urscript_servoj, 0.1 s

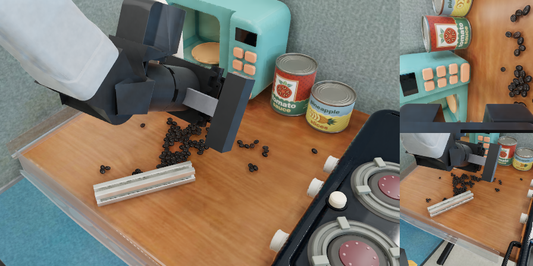R joints 9 98 37 31 4 93, 430 99 67, 86 6 -50, -50 -3 -86, 13. Camera 51 -240 393, 58 49 -65, 64 -77 -1
servoj([0.1571, 1.7055, 0.6404, 0.5366, 0.0766, 1.6207])
rq_move(209)

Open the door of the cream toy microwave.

servoj([0.1736, 1.7625, 0.7476, 0.4711, 0.0784, 1.6253])
rq_move(211)
